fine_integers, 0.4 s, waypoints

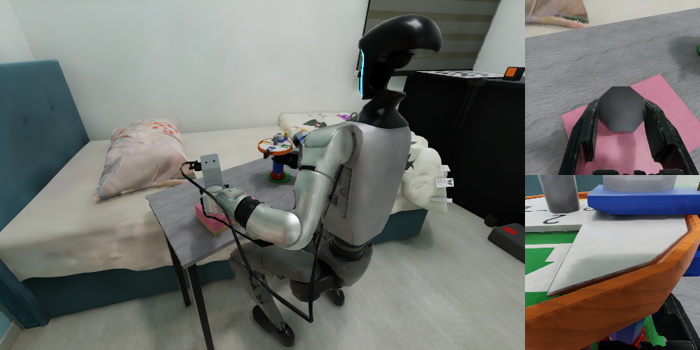R 358 -28 183, 89 45 -5, 45 -89 0, 40. L 275 274 185, 83 -35 -43, -37 -93 4, 42. Camera -272 501 563, 70 -51 -49, -59 -81 0
35789,-2829,18261,-20091,-4764,-19165,3999,27483,27430,18484,24371,-4385,15195,4225

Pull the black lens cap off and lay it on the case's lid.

35785,-2819,18260,-20083,-4777,-19154,0,26722,28207,17672,24817,-4242,15024,0
